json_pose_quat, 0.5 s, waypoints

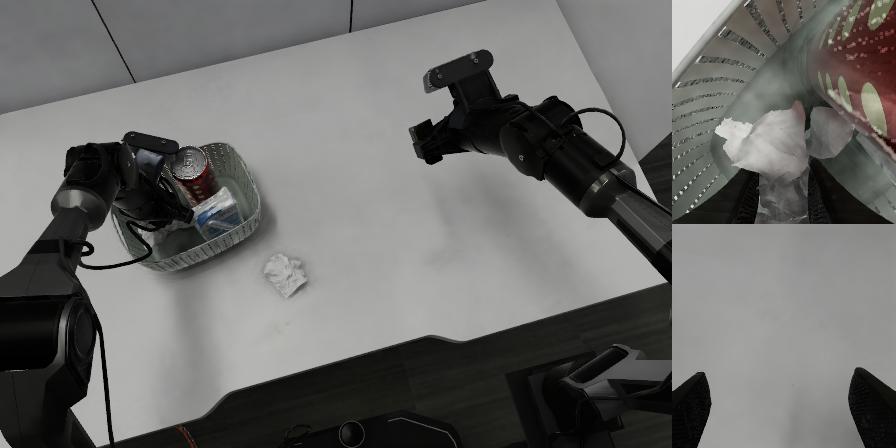R 375 -204 221, 58 16 -80, 26 -96 0, 73. L 405 217 61, 9 -6 -99, -55 -84 0, 25. Camera 20 31 933, 33 -8 -94, -24 -97 0
{"right": {"position": [0.375, -0.204, 0.221], "rotation": [0.043, -0.939, -0.125, -0.316], "gripper": 0.073}, "left": {"position": [0.405, 0.217, 0.061], "rotation": [0.016, 0.957, -0.285, 0.051], "gripper": 0.025}}

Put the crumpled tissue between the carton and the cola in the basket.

{"right": {"position": [0.375, -0.204, 0.220]}, "left": {"position": [0.402, 0.215, 0.085], "gripper": 0.044}}
